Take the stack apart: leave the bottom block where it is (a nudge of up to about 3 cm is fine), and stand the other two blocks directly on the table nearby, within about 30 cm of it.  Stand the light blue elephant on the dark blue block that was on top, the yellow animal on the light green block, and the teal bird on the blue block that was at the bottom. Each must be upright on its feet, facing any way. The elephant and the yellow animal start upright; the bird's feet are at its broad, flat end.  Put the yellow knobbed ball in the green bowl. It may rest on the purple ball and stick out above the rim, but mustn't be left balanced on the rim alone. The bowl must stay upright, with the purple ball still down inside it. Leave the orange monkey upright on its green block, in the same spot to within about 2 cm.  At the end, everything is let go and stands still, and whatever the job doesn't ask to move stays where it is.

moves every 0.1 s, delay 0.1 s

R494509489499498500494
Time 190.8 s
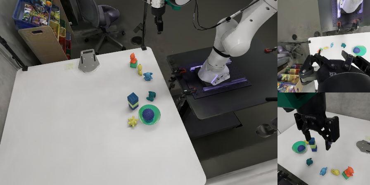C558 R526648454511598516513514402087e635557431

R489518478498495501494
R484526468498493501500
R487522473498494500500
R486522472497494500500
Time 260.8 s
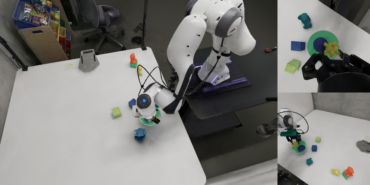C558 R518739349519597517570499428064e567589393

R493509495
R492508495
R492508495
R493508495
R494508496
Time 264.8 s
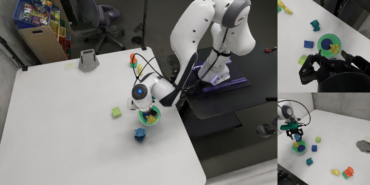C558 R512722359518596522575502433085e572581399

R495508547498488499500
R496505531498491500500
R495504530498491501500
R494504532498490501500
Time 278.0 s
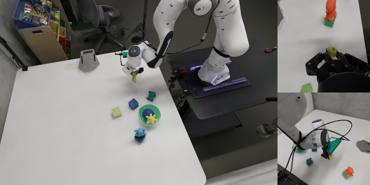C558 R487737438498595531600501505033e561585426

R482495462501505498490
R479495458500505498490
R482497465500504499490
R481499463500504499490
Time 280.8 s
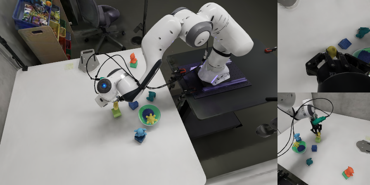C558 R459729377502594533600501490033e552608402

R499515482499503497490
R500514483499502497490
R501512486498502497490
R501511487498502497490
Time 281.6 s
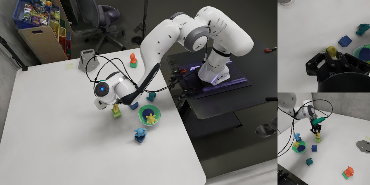C558 R459732374505595532599499488033e551613400

R497502496
R497499500
R498498503
R499498503
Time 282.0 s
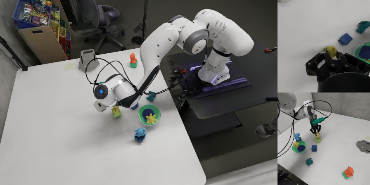C558 R458733372506595532599498487033e550615399

R500498502
R501499501
R502499500
R502499500
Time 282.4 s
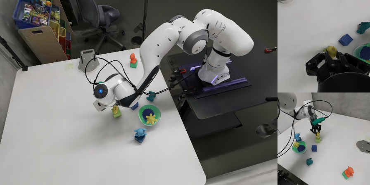C558 R458733373505595532599498488033e550615399

R502499500
R502499501
R502499501
R502499501
R502499501
R502499501
R502499501
R502499501
R502499501
R502499501
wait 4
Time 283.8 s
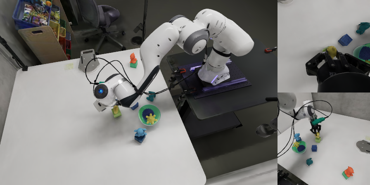C558 R458733373506595532599498488033e550614399

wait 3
R499504500
R498507499
R498510499
R497511499
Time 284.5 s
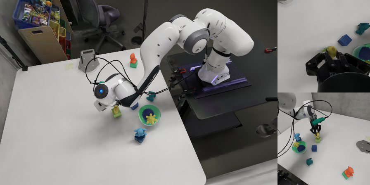C558 R459733373506594532599498488033e550614399

R497514498
R496516498
R495516497
R494517497
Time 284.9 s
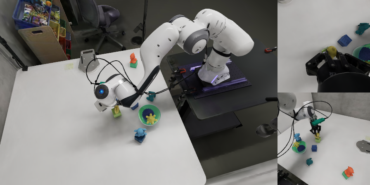C558 R460734374507594533599497488033e550615399

R494517497
R493517496
R493517496
R492515496
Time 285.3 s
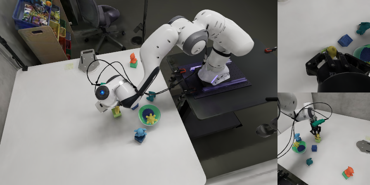C558 R460737374507594533599497488033e550616399

R491512496
R491510496
R491508495
R491508495
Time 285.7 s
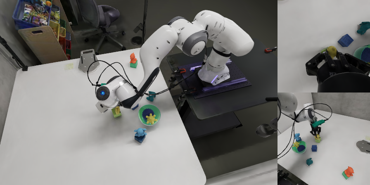C558 R461738374507594533599497488033e550617399

R491508495
R491507496
R493506497
R495504498
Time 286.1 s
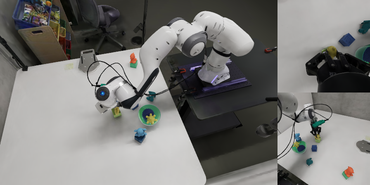C558 R459739373506595532599497488033e549618399

R500500500500500500490
R500500500
hold
hold
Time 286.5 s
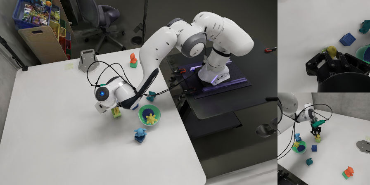C558 R459739373506595532599498488033e549618399

R501500500500500500534
R501500500500500500534
R501500500500500500534
R501500500500500500527
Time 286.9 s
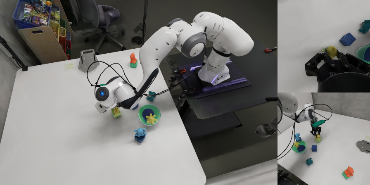C558 R459739373506595532599498488048e549618399

R501499500500500500518
R500498500500500500510
R500498500
hold
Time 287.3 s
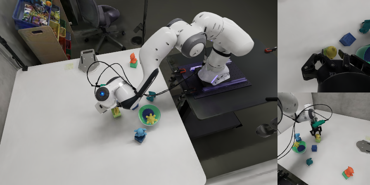C558 R459740373506595532599498488066e549618399

hold
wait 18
R501481496500500500521
R500463491500500500521
R504446492503502499519
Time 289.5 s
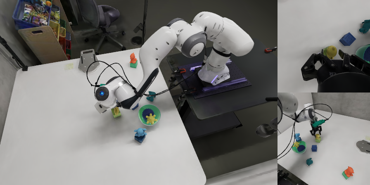C558 R458737372506595531599498488077e550616399

R509437495505505499510
R523456504506506499500
R536479510505506499500
R547500517505505498500
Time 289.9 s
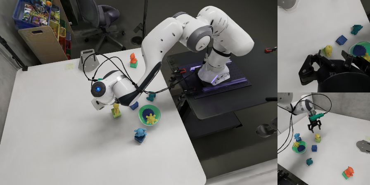C558 R461720371507593535599498483087e553608399

R541508517504504498500
R539511518504503499500
R539511519504503501500
R542512521504503501500
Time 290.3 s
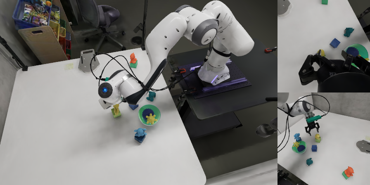C558 R473724376513591539598496478087e556602399

R534508517503502502500
R535507517503502502500
R537507518503503502500
R542509520503504502500
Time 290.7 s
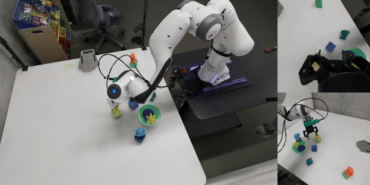C558 R484727380515590542597496475087e558596400

R533507516502503502500
R534508517503503502500
R535508518503503502500
R540510519504503502500
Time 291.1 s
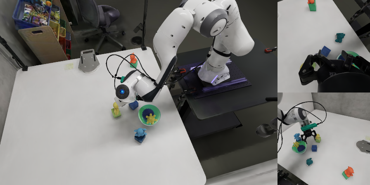C558 R494730385517588545596496471087e561592401

R531507515502502502500
R532508515502502502500
R533510517502503502500
R535511518502503502500
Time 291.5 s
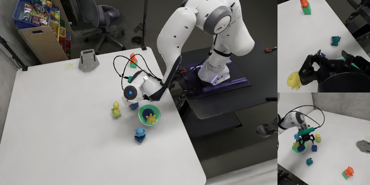C558 R505734390519586547595497468087e563590401

R529510515502503502500
R523512512502503502500
R517513509502503502500
R512514507502502502500
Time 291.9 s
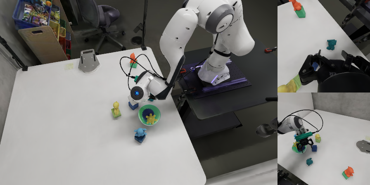C558 R514737394521584549593497464087e564588400

R509514505502502502500
R506515504
R503515503501502502500
R502515503
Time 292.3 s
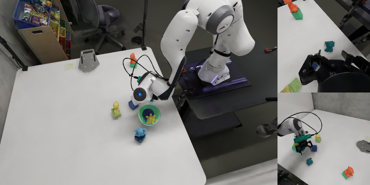C558 R518740395522583551593498462087e564589400

R501515503501501501500
R501515503
R501515502501501502500
R499512501
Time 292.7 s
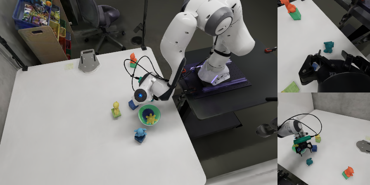C558 R519742396523582551592498461087e563590399

R498510501
R497508500
R496507500
R496507500
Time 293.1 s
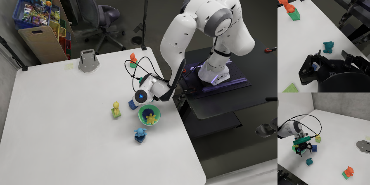C558 R520743396523582552592499460087e563591398

R496507501
R497506501
R499505500
R499503500
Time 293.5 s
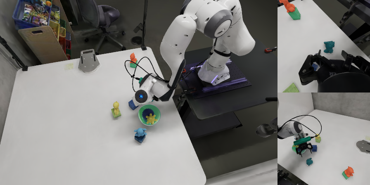C558 R519744396522583552592500461087e563591398

hold
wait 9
R504510508500499499500
R509519515500498499500
R510520515
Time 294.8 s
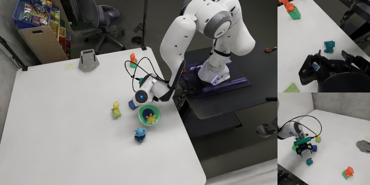C558 R519746397521583552592500461087e562592397

R512525517
R511524516
R510523515
R508517511
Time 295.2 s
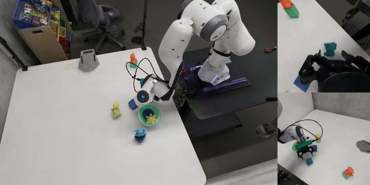C558 R521752402521582552593500462087e560595397

R507514509
R506512508
R506512508
R506512508
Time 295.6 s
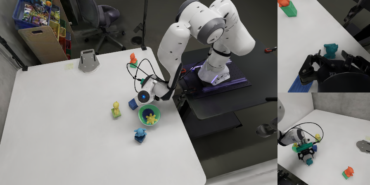C558 R522756404521582552593500462087e559598397

R506511508
R506511508
R506511508
R506509506
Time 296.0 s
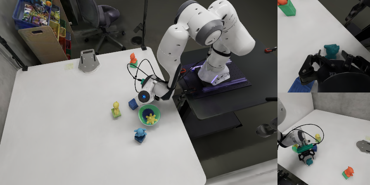C558 R523758405521582552593500463087e558599397

R506507505
R505504503
R504503502
R504502502
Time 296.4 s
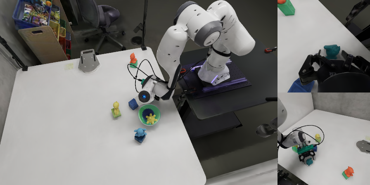C558 R523760406521582552593500463087e558600397

R504502502
R504502502
R504502501
R502501500
hold
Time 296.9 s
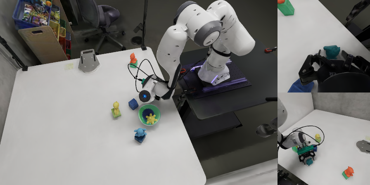C558 R524760407521583552593500462087e557600397

hold
hold
R500500499500499500460
R500499500500499500460
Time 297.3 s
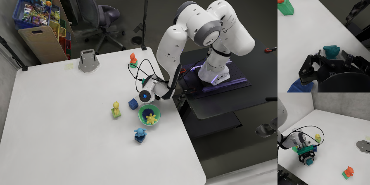C558 R524760407521583552593500463085e557600397

R500499500500500500460
R500499500500500500460
R500499500500500500460
R500499500500500500460
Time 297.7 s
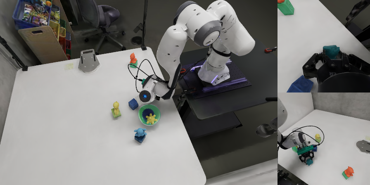C558 R524760407521583552593500463050e557600397

R500499500500500500460
R501499500500500500460
R501499500500500500460
R498485498
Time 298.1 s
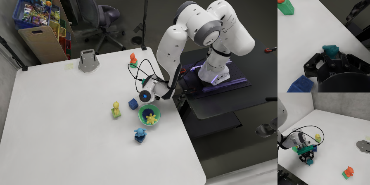C558 R524760407521583552593500463049e558599397

R495470496
R491466493491498500490
R491464492484496499490
R490468491477494497490
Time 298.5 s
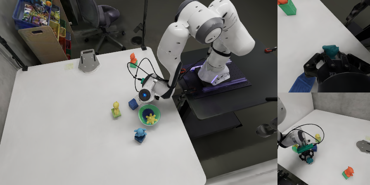C558 R521755404519586548594499465049e559596401

R491472492474494497490
R490476490472494497490
R489479487472493497490
R488481484472492497490
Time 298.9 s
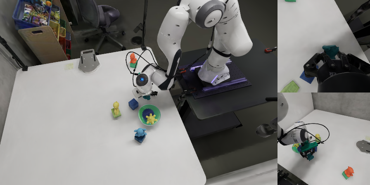C558 R516749401518595524595489472049e560589414

R486482483472492498490
R485483482472492498490
R485483483472492499490
R484484483472492499490
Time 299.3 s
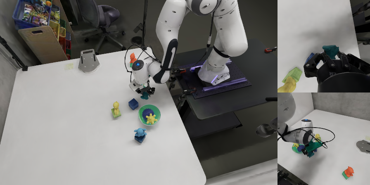C558 R511744396519598498597481482048e561587429

R483486482472492499490
R482489480472492499490
R480491477471492498490
R476492475470492498490
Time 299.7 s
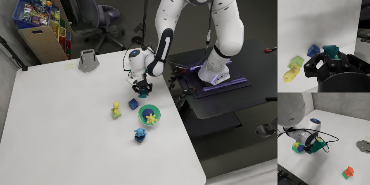C558 R507739393520595475597478495048e561589444

R473491474470492498490
R472492474469492498490
R473493474469492497490
R475496475468492497490
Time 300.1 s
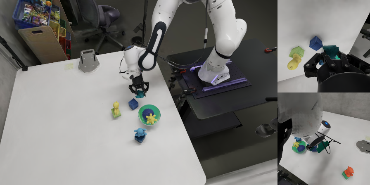C558 R501735388524585453597477508048e561598458

R476498476467492498490
R478501477467493498490
R480502479467493498490
R484502483474495499490
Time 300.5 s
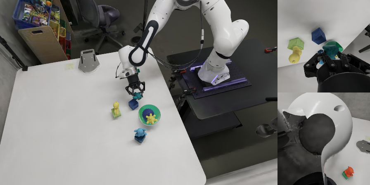C558 R497734384530569434595479521048e559611468

R485503485475495499490
R487503485474495499490
R489501487477495499490
R489503489477496499490
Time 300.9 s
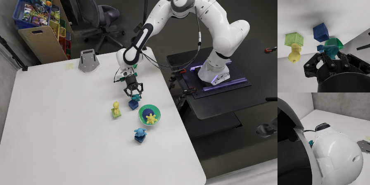C558 R495736382534555424594483529048e558625473

R491505491477496499490
R491505492477496500490
R492504492482497500490
R492502493486499500490
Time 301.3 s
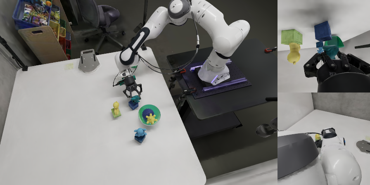C558 R495738381538542417593487535048e557635474

R493499493490499500490
R494496494493499501490
R495495495494499501490
R497495496495499501490
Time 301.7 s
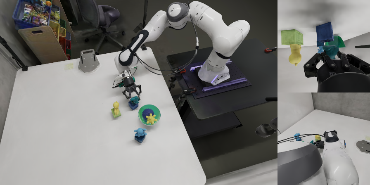C558 R494738380537538415593489536049e557640473

R498498497496499500490
R499501497
R500503498
R500504499
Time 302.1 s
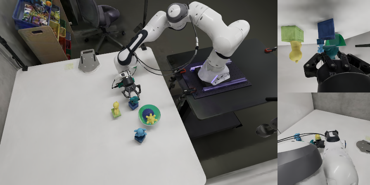C558 R493737379538534414592490537049e557641473

R501503501
R501502502
R501500502
R501499502
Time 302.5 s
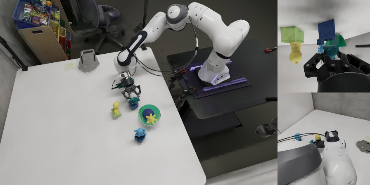C558 R493738379538535414592490537049e556642472

hold
hold
hold
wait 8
R502500499
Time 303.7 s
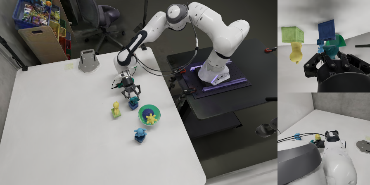C558 R493737380538535414592490537048e556641472

R502500499
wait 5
R499503499
R499506498
R498509497
R497511496
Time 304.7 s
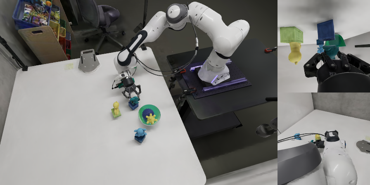C558 R493738380539535415592489537048e556641472

R497512495
R495514495e493505488
R494513495e492505487
R493514496
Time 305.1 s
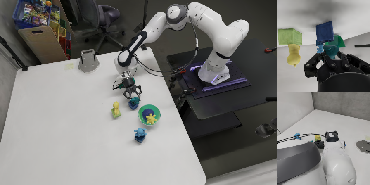C558 R495740379539534414592488537048e556641471

R492514497
R492513498
R492514498
R493512497
